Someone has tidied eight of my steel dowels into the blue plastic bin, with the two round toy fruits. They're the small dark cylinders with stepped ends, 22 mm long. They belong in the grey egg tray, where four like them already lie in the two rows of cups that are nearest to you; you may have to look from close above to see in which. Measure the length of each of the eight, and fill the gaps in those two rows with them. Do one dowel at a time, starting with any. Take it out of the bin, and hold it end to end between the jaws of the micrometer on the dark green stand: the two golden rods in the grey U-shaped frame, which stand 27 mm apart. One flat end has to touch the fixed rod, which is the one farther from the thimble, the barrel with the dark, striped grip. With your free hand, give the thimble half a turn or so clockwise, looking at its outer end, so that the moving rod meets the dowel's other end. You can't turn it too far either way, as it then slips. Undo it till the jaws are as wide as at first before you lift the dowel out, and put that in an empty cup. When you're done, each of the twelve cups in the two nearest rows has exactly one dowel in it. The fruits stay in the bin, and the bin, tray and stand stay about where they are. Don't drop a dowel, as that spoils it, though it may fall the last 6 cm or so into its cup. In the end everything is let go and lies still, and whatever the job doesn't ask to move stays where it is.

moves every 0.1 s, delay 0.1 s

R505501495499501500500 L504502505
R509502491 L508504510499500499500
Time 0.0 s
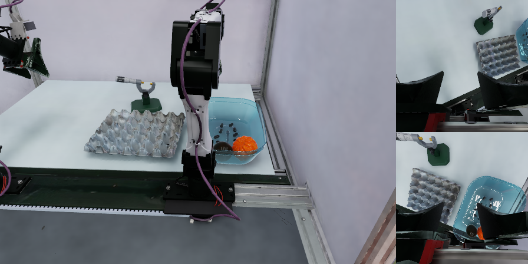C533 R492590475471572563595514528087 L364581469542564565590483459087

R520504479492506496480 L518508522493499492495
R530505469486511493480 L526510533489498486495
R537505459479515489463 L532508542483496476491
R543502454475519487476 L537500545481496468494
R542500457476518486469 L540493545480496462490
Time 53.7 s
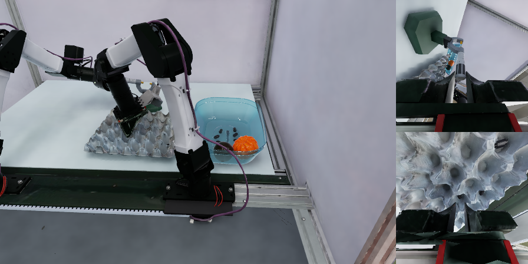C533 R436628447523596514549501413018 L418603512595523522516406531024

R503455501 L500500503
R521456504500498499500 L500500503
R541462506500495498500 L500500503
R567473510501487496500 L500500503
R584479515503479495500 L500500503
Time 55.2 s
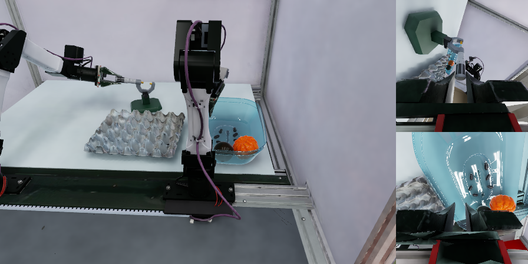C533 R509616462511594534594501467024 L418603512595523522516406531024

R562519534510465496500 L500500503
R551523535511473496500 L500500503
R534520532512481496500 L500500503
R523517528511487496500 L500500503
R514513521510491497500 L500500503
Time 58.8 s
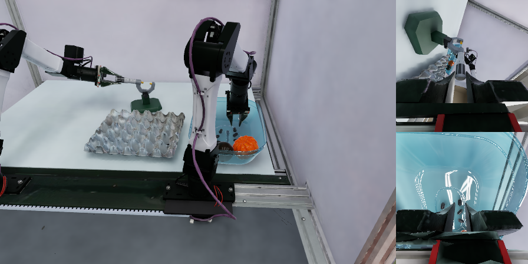C533 R530634472502590545600499497024 L418603512595523522516406531024

R497513498 L500500502
R496512497 L500500502
R496511496 L500500502
R496510496 L500500502
R496509496 L500500502
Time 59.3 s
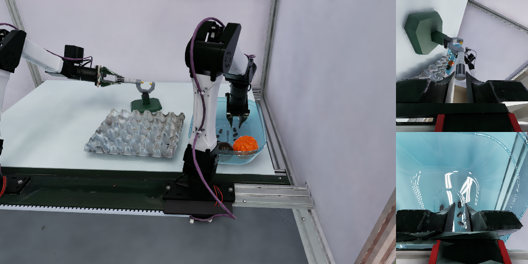C533 R530636472502589545600499497024 L418603512595523522516406531024

R496509496 L500500502
R496509495 L500500502
R497507495 L500500502
R498504497499501500476 L500500502
R499501500499501500476 L500500502
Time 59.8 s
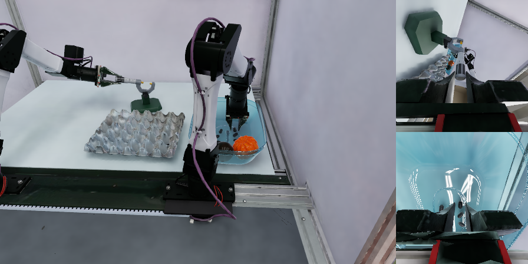C533 R530638471502590544600500496015 L418603513595523522516406531024

R499500501500500500485 L500500502
R499500501500500500489 L500500502
R499500501500500500489 L500500502
R499500501500500500489 L500500502
L500500502
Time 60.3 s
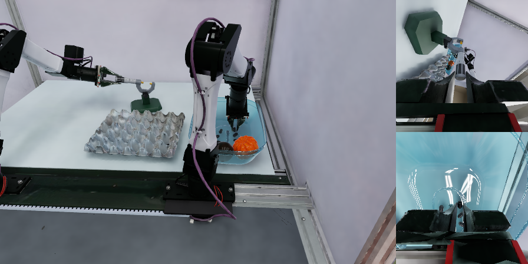C533 R530638471503590544600499495011 L418603513595523522516406531024

L500500502
L500500502
L500500502
L500500502
L500500502
L500500502
L500500502
L500500502
L500500502
L500500502
L500500502
L500500502
R500493500 L500500502
R500486500 L500500502
R496465502 L500500502
R493446504500502501490 L500500502
R479432512502509505490 L500500502
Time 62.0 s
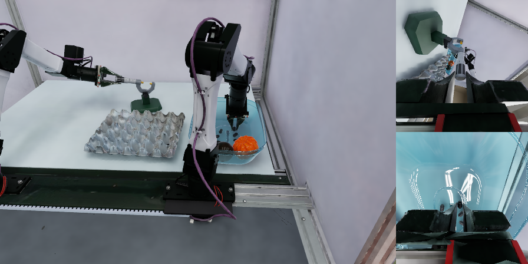C533 R529634472502590543600500495011 L418603513595523522516406531024

R466427515504517508490 L500500502
R451438517504527514490 L500500502
R443452517503534518490 L500500502
R441466519503540521490 L500500502
R441472522504543521490 L500500502
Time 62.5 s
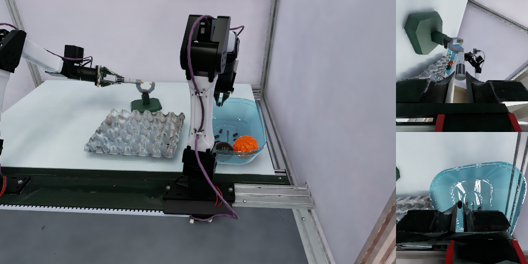C533 R510615483499588548595516473011 L418603513595523522516406531024

R443475527505545521490 L500500502
R444476531506546521490 L500500502
R446478534506547522490 L500500502
R447480536506547521490 L500500502
R448480539507547521490 L500500502
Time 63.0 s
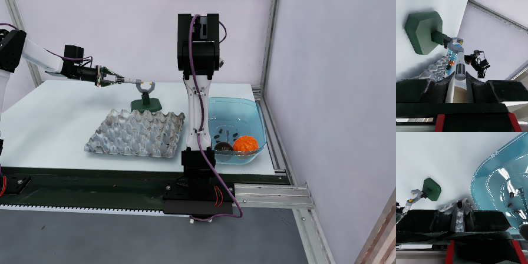C533 R484609494500586550567538436011 L418603513595523522516406531024

R449478541508548521490 L500500502
R448478543508546519490 L500500502
R448479544508544518490 L500500502
R452486541506534513490 L500500502
R458494535504526508490 L500500502
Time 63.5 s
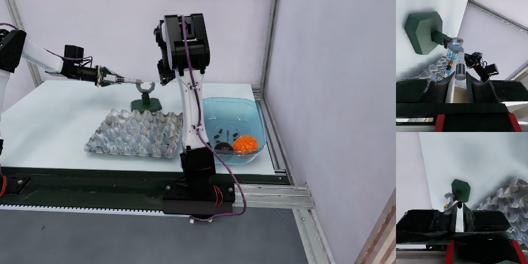C533 R457605510502583555523554419012 L418603513595523522516406531024

R472501526502518503490 L500500502
R483504520501513500490 L500500502
R494503512501509498490 L500500502
R500501509501507497490 L500500502
R504497506501505496490 L500500502
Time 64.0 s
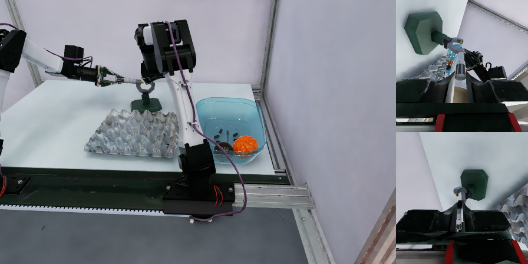C533 R444610518505584555510554417012 L418603513595523522516406531024

R505495505502504496490 L500500502
R506494503502503496490 L500500502
R507494502501503497490 L500500502
R507494502501503497490 L500500502
R508494502501503497490 L500500502
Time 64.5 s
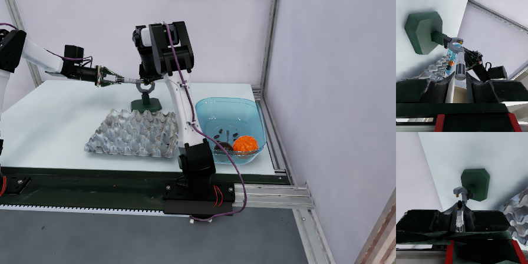C533 R443611519506583555509554416012 L418603513595523522516406531024

R508493501501502497490 L500500502
R508492501502502496490 L500500502
R508491501502502496490 L500500502
R508491501502502496490 L500500502
R507492501501502497490 L500500502
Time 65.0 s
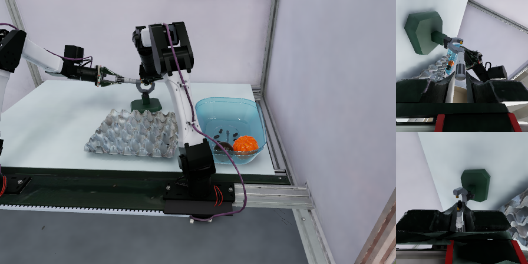C533 R444611519508583555509554416012 L418603513595523522516406531024

R506492500 L500500502
R504495500 L500500502
R503498499 L500500502
R502498499 L500500502
R501498500 L500500502
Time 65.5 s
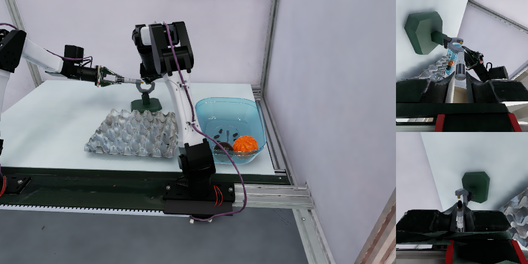C533 R445610519510583555509554416012 L418603513595523522516406531024

R500497500 L500500502
R500497500 L500500502
R500497500 L500500502
R500497500 L500500502
R500497500 L500500502
R500497500 L500500502
R500498500 L500500502
R500498500 L500500502
R498498500 L500500502
R497499500500499501490 L500500502
R497499500 L500500502
R498499500 L500500502
R498499500 L500500502
R498499500 L500500502
R498499500 L500500502
R498499500 L500500502
L500500502
R498499500 L500500502
L500500502
L500500502
L500500502
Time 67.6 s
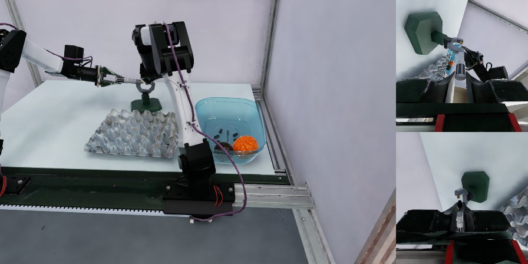C533 R445610519509583555509554416012 L418603513595523522516406531024

L500500502
L500500502
R500500502 L500500502
R499502504 L500500502
R499504506 L500500502
R498507506 L500500502
R498511505
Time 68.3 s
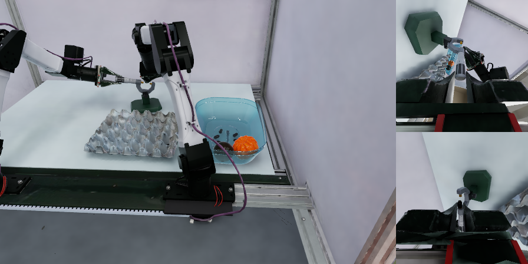C533 R444608520508582556508556417012 L418603513595523522516406531024

R498514504 L500500502
R499516504498500498490 L500500502
R499518504497500498490 L500500502
R499519503497500498490
R500521503496500498490 L500500502
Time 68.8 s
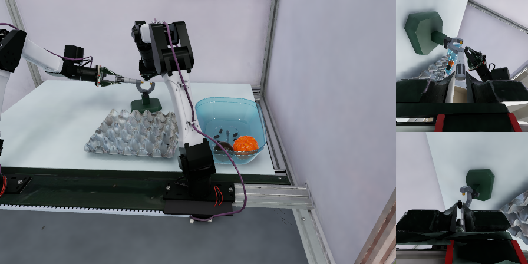C533 R444606521508581558508557418012 L418603513595523522516406531024

R501522501496500498490 L500500502
R501521501496500498490
R500519500496500498490 L500500502
R500513500
R500505499 L500500502
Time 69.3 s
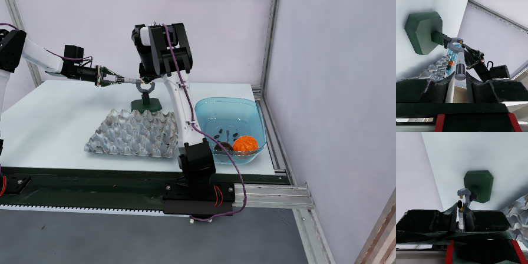C533 R444611522509583555509554416012 L418603513595523522516406531024

L500500502
R501497499 L500500502
R501497500
R501498499
R501497499
R501498499
R501498499
R500498499 L500500502
R500498499
R501498499
R502498500
R502499501501501499490
R503499501
R504500501501502498490
R506500502 L500500501514502504490
R506500502 L500500501527505507490
R506500502 L500500501548510512490
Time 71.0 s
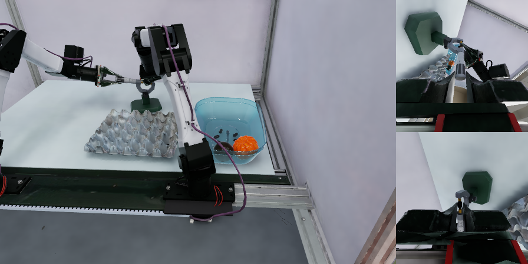C533 R444612522510583554509554416012 L418603513595523522518405524024

R504499501 L500500501564514516490
R503500501 L500500501576517519490
R503500501 L499500501583519520490
R504500501 L499499502586520521490
R503500501 L499498502587521522490
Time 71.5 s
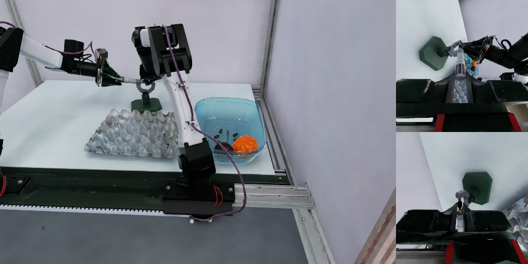C533 R444612522511583555509554416012 L418604512595522522531422446024

L500498500588522522490
L500497498588522522490
L500497497587521522490
L500496497585521521490
L500496497579520520490
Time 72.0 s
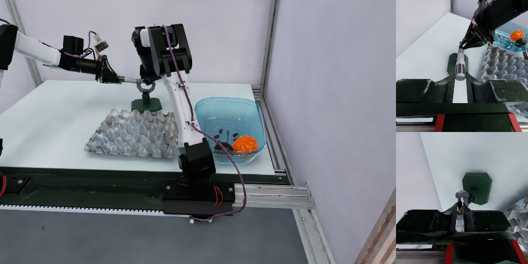C533 R445612522511583555509554416012 L418606514595523522520510403024

L500496497573519519490
L500497496566518517490
L500496496562517515490
L500497495556516514490
L500497495553515513490
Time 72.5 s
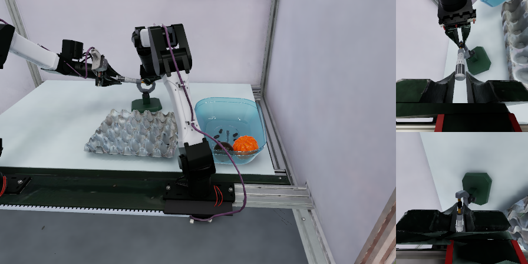C533 R445612522512583555509554416012 L417606515594525521494577437024

R498499499 L500498494549513512490
R497500498 L500498493546513511490
R495500498500499500490 L500498492543512510490
R495499498 L500499492540512510490
R497500498 L500499492528510506490
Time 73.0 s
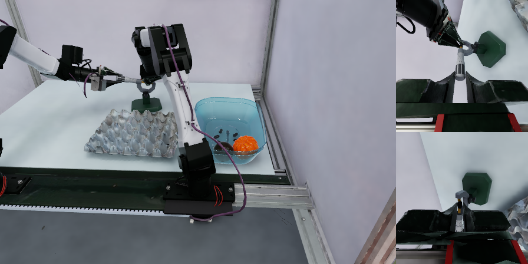C533 R445612522512583555509554417012 L417606517593527524476596486024

R497499498 L500499491517508503490
R497500498 L501500490509506501490
R497500498 L501500489504506500490
R497500498 L501500489502505499490
R497499498 L500500489501505499490
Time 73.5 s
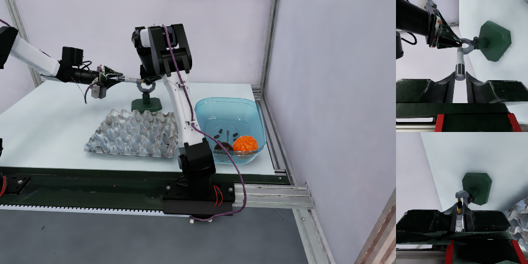C533 R445612522512583555508555417012 L417606517593528525471596501024

R497499498 L501500488500505498490
R497499498 L502500488499505498490
R497499498 L502500488497505498490
R498500498 L502501489496505498490
R498500498 L502501489495505499490
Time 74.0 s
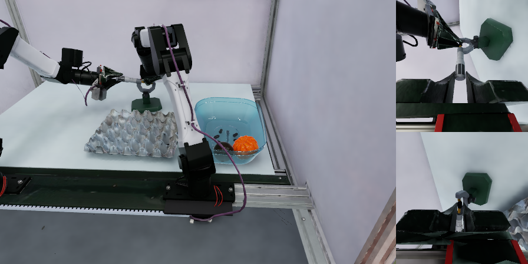C533 R445612522512582555509555417012 L417606517593527526471596506024

R498500498 L502501489495505499490
R498500498 L502501490496505499490
R498500498 L502501490496504499490
R498500498 L503501491496504499490
L503501492496503499490
L503501494497503499490
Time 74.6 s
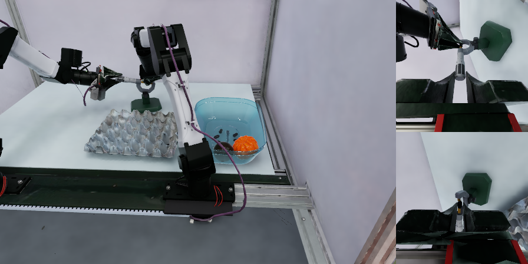C533 R444612522512582555509555417012 L416606516593526524472596504024

L502501496
L501500497
L501500498
L501501498
L501501498
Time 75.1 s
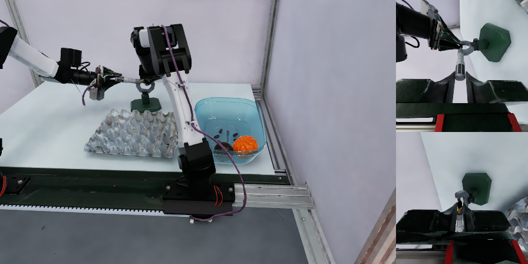C533 R444612522512582555509555417012 L416606516594526523472596504024

L501501498
L501501498
L501500499
hold
hold
hold
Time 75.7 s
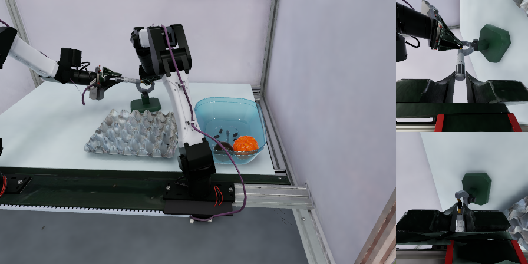C533 R444612522512582555509555417012 L416606516594526522473596503024

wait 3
R500500500499499501490 L501500499486496497490
R499499499 L501500499472493494490
L501500499451488488490
L502500501436483485490
R500497503 L502500502425480483490
R500495507503500501490 L502499503419478482490
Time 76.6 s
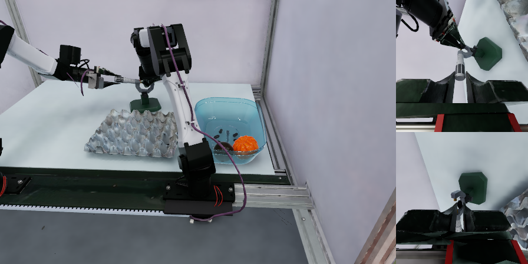C533 R444613519511585552510551415012 L416606513595525520487587452024

R500494509504501501490 L503499503417477482490
R499494508504501501490 L503498504416476481490
R498494508504500501490 L503498505416476481490
R498495507504500501490 L503497505416476480490
R499495506503501501490 L504497505416476480490
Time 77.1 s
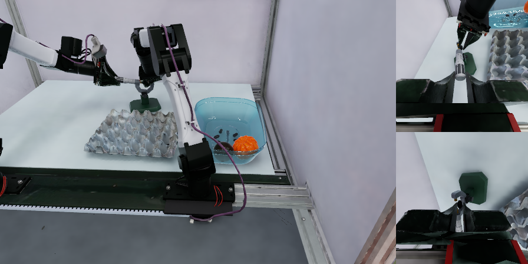C533 R443613520510584553510552415012 L417605511595525521520505402025

R499496504 L504497505417477479490
R500498502 L504497505417477479490
R501498502 L504497506417477479490
R501499501 L504497507417477479490
L504498508417477480490
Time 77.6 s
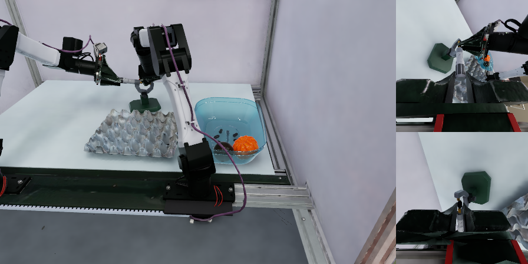C533 R443612521509583555510554416012 L417604510595524522532417454024

L504498510427479482490
L504499513438480485490
R502500500 L503499515460484491490
R502499499 L502500518479488495490
R503494496501500499490 L502501520493490498490
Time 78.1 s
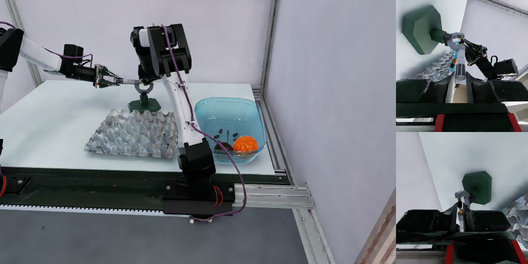C533 R443612521509583555509554416012 L418602509595524518518406529024

R504490493 L501502520500492500490
R510480481 L501502520503493500490
R516475468499499498490 L501502520505493501490
R518483443491495494490 L501502519506493501490
R516493425484490490490 L501502519507493502490
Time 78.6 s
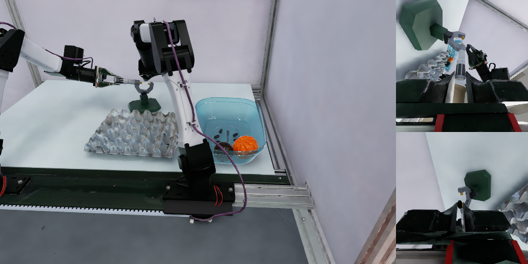C533 R445602516508581558509557418012 L418602509596523517516408536024

R512514410475486486490 L501502518508493502490
R507531401469483483490 L501501518508493503490
R502542396466481481490 L502500516508493503490
R503545394464480481490 L502500516508493503490
R506542394465481482490 L502500516508493503490
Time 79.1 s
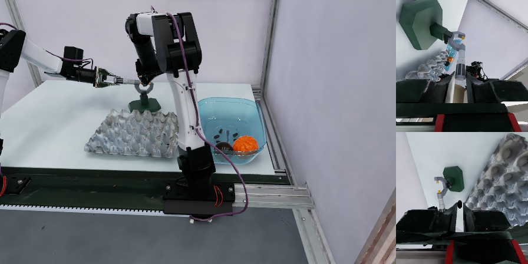C533 R447603486513591539529534411012 L417603510596522517515408536024

R508537395467482483490 L502500515507493503490
R508534404473486487490 L502500514506494503490
R507532413478490490490 L501500513506494503490
R508531432484494493490 L501501510505496503490
R508529448488498495490 L501500506504497502490
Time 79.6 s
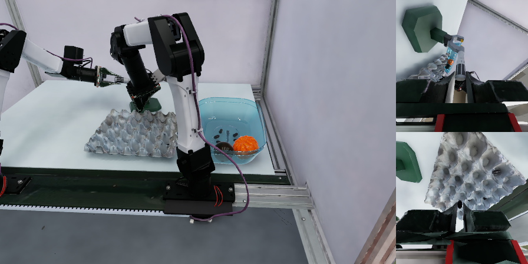C533 R446613456521595521548509413012 L418603512595523521515407533024

R507525464490500496490 L501500505503497502490
R505522475492501498490 L501501503502498502490
R503518482493501498490 L501501502
R503516483493501498490
R503513483493500498490
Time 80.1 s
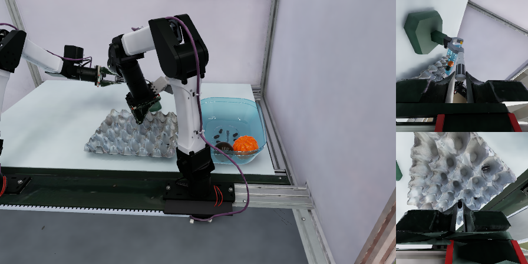C533 R447617451522596519548507413012 L418603513594523524515406531024

R504512483493500498490
R505512483493500498490
R505511484493500497490
R505511484492500497490
R504510485493499497490
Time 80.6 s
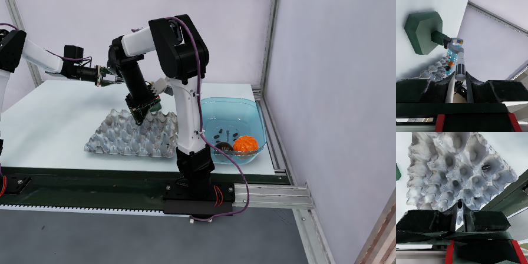C533 R447618450522596519548506412012 L418603513594523524515406531024

R505508488494500497490
R505507491495500497490
R504504495497500498490
R503503498
R502503499
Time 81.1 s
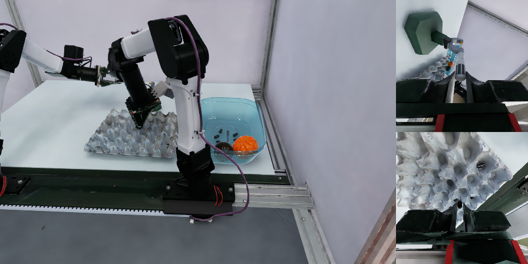C533 R448620446523596514548502412012 L418603513594523524515406531024

R501502500
R501502501
hold
hold
hold
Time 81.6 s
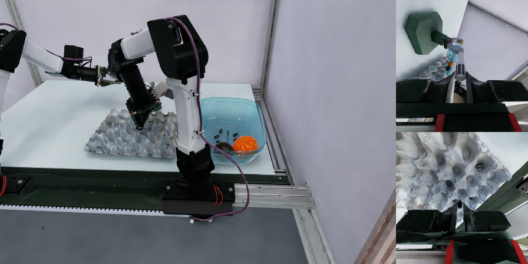C533 R448621446524596513548500412012 L418603513594523524515406531024

hold
R500506501
R500512501
R500518502
R497521504
R495517507
R494513507503500502490
R493506508503500503514
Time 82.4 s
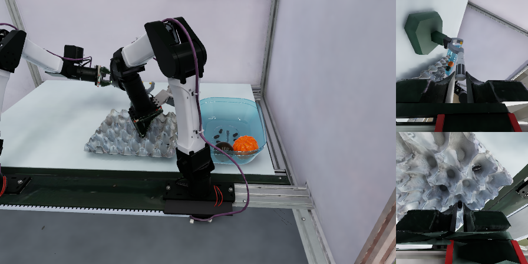C533 R450628445526596511548497412012 L418603513594523524515406531024

R494502507503500503507
R495500506503500502506
R496500505
R496500505
R497500505
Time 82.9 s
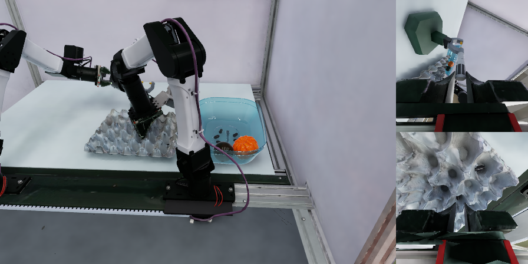C533 R449628445525596512548499412018 L418603513594523524515406531024

R497500504
R498492503
R498484501
R501468501
R503453502
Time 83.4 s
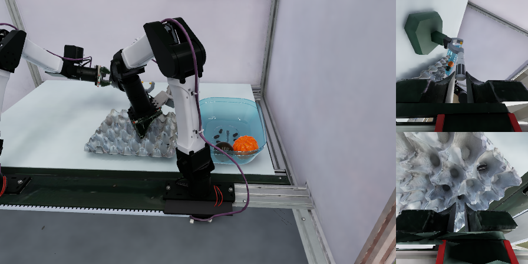C533 R448627446524596513548500412018 L418603513594523524515406531024

R522453507501496500500
R542460509501493499500
R568472514502483496500
R581481519504474494500
R587490521505465491505
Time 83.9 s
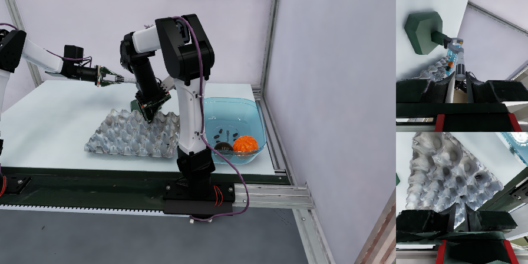C533 R462615451522596516554502416018 L418603513594523524515406531024

R585492526507460491505
R582492532509456491506
R581492536511455491500
R578499537511454492500
R575505538511455493500
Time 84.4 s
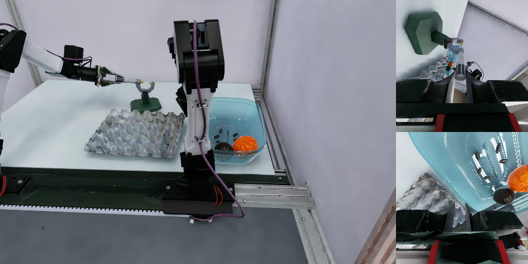C533 R496616459522594527581498441025 L418603513594523524515406531024

R561516535510462495500
R549525534510469496500
R530530530508477497500
R519528525508484498500
R510516523509489499500
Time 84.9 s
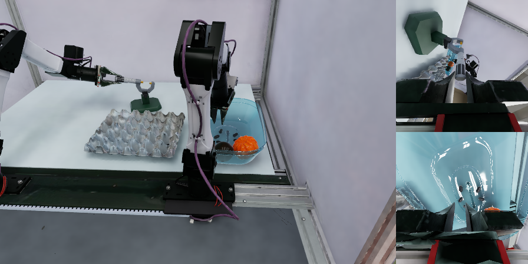C533 R515628464514593534594498467025 L418603513594523524515406531024

R508507521509493499500
R506501519509496499500
R505500516507497499500
R503499513506498500500
R503498511505498500500
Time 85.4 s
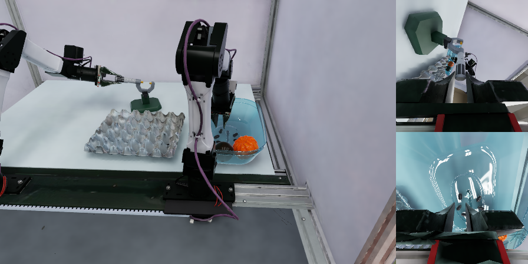C533 R516631466514592538596498471025 L418603513594523524515406531024

R503497510505499500500
R503496510505499500500
R503496509505499500500
R502496509505499501500
R502497508504499500500
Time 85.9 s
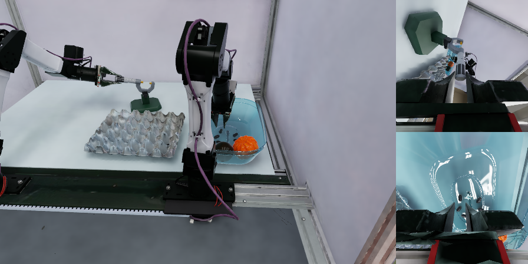C533 R516631468513591539596498472025 L418603513594523524515406531024

R501497506503499500500
R500498504
R500499502
hold
hold
